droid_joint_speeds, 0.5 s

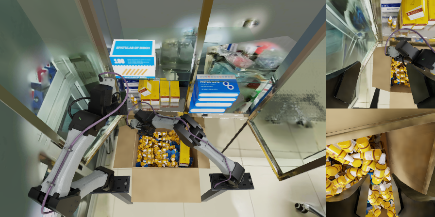R joints 53 157 120 -34 1 -28, 344 113 -110, 22 25 -94, 97 -18 18, 40. L joints -21 59 74 -51 -18 -11, 277 250 308, 83 0 -56, -1 -100 -2, 87. Camera -176 44 958, 55 -2 -83, -2 -100 0

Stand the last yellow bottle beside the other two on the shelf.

[-0.01, 0.08, 0.08, -0.03, 0.00, -0.01, 0.53, 0.00, 0.00, 0.00, 0.00, 0.00, 0.00, 0.00]
